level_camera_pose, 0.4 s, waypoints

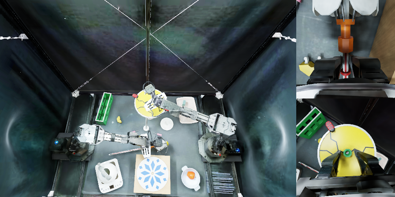R 26 1008 460, -32 82 47, 82 -1 58, 44. L -8 1214 197, 9 100 1, 17 0 -99, 10. Camera 1250, 1 90 43, 100 -1 0
R506752365468582547582499558044 L498804299509600501517500401010

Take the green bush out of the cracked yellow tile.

R506752365468583547582499558044 L498804299509600502517501401000
